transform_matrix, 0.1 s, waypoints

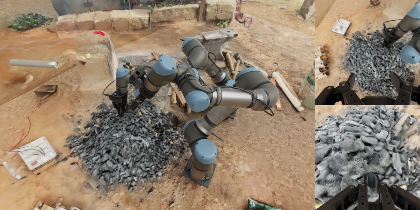R 619 223 266, -4 34 -94, 99 12 0, 21. L 373 347 598, 49 2 -87, -1 -100 -3, 88. Camera -45 898 1289, 34 -61 -71, -87 -49 0
right matrix: -0.114 0.993 -0.042 0.619 0.932 0.122 0.340 0.223 0.343 0.000 -0.939 0.266; gripper: 0.021
left matrix: 0.874 -0.006 0.486 0.373 -0.018 -1.000 0.020 0.347 0.486 -0.026 -0.874 0.598; gripper: 0.088

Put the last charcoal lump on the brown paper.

right matrix: -0.104 0.994 -0.041 0.620 0.933 0.112 0.342 0.218 0.344 -0.003 -0.939 0.287; gripper: 0.000
